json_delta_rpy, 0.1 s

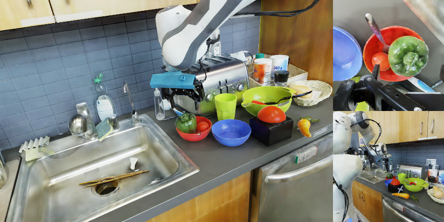R 621 232 129, 12 -14 -98, 76 65 0, 87. Camera -25 587 481, 83 -36 -43, -45 -89 -12

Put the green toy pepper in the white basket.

{"arm": {"position": {"x": 1.0, "y": -1.2, "z": -7.5}}}
